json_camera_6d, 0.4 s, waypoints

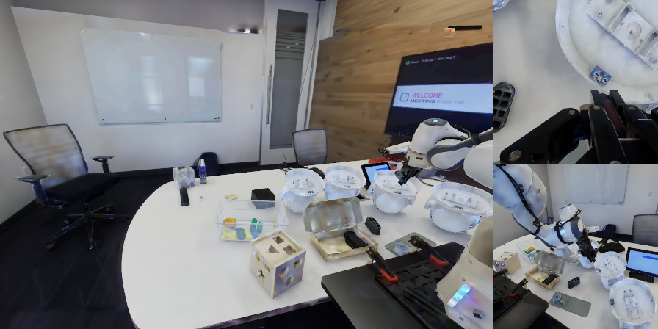R 784 86 1000, 14 74 66, 97 -25 7, 14. Camera 655, 3 -94 -35
{"arm": {"position": [0.784, 0.086, 1.000], "rotation": [-0.221, -0.629, 0.746, 0.965, -0.251, 0.074], "gripper": 0.014}}

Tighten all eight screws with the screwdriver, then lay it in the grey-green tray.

{"arm": {"position": [0.786, 0.086, 1.001], "rotation": [0.307, -0.671, 0.675, 0.940, 0.105, -0.324], "gripper": 0.000}}
